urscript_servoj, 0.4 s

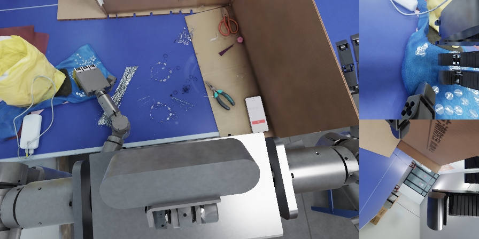R joints -157 58 -72 122 8 87 158, 263 -500 345, 94 0 -34, -34 1 -94, 124, tips -60 -28 152, -103 -170 146, -79 -190 142, -5 -90 64. L joints -76 -98 -71 85 -70 50 -75, 425 353 13, -11 27 -96, 63 77 15, 20, tips -57 92 118, -57 116 114, -33 139 122, -11 105 32. Camera 65 -2 910, 17 -2 -99, -12 -99 0
servoj([-2.7456, 1.0195, -1.2532, 2.1225, 0.1447, 1.5171, 2.7658]) # right
rq_move(0) # right
set_thumb([-0.060, -0.028, 0.152]) # right
set_index([-0.103, -0.170, 0.146]) # right
set_middle([-0.079, -0.190, 0.142]) # right
set_ring([-0.005, -0.090, 0.064]) # right
servoj([-1.3190, -1.7039, -1.2359, 1.4850, -1.2209, 0.8646, -1.3096]) # left
rq_move(215) # left
set_thumb([-0.057, 0.092, 0.118]) # left
set_index([-0.057, 0.116, 0.114]) # left
set_middle([-0.033, 0.139, 0.122]) # left
set_ring([-0.011, 0.105, 0.032]) # left

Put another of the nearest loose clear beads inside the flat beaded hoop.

set_index([-0.103, -0.169, 0.146]) # right
servoj([-1.3337, -1.7098, -1.2355, 1.4618, -1.2086, 0.8755, -1.3210]) # left
rq_move(219) # left
set_thumb([-0.057, 0.093, 0.118]) # left
set_index([-0.057, 0.115, 0.114]) # left
